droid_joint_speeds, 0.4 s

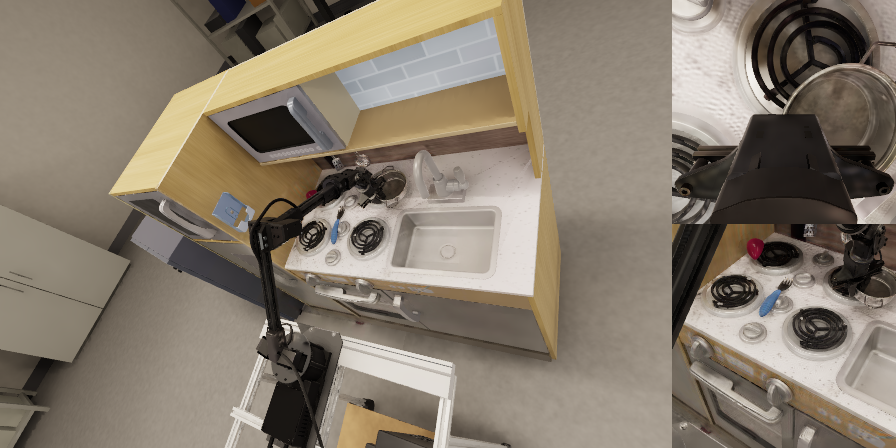R joints -6 46 -16 10 44 -62, 464 -34 108, 28 7 -96, 74 -66 17, 8. Camera -13 -501 791, 40 60 -69, 28 -80 -53

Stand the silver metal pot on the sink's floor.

[-0.01, -0.18, 0.17, 0.00, 0.00, -0.01, 1.00]
